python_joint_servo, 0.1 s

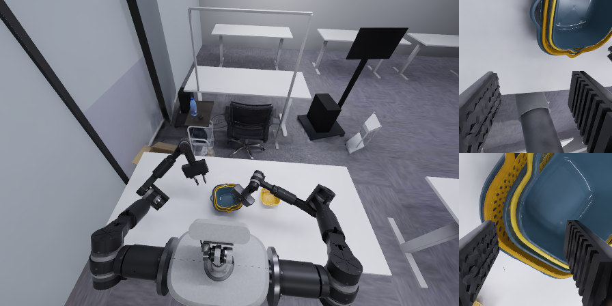R joints -30 79 21 -92 54 86 -74, 464 -52 146, 19 26 -95, 54 78 32, 44. L joints -139 -86 130 -89 -69 117 -76, 501 185 269, -32 -33 -89, 24 -93 26, 44. Camera -118 -30 1270, 66 5 -75, 9 -100 2
right.servo_j([-0.531, 1.379, 0.372, -1.599, 0.950, 1.495, -1.299])
right.gripper.move(0.044)
left.servo_j([-2.428, -1.499, 2.263, -1.549, -1.200, 2.034, -1.321])
left.gripper.move(0.044)

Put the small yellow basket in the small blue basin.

right.servo_j([-0.527, 1.379, 0.375, -1.600, 0.954, 1.498, -1.298])
